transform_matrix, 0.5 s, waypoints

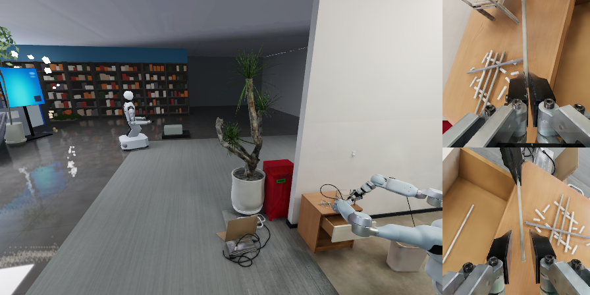R 671 104 468, 15 71 -69, 85 25 45, 19. L 659 204 432, 65 -54 -54, -73 -24 -64, 3. Camera -629 1500 1481, 93 -20 -32, -22 -98 0
right matrix: -0.498 0.854 0.152 0.671 0.654 0.255 0.712 0.104 0.569 0.454 -0.686 0.468; gripper: 0.019
left matrix: -0.213 -0.733 0.646 0.659 -0.806 -0.242 -0.540 0.204 0.552 -0.636 -0.540 0.432; gripper: 0.003

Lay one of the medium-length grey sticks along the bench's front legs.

right matrix: -0.498 0.853 0.153 0.675 0.653 0.253 0.714 0.111 0.571 0.456 -0.683 0.462
left matrix: -0.234 -0.739 0.632 0.660 -0.805 -0.217 -0.552 0.201 0.545 -0.638 -0.545 0.433; gripper: 0.000
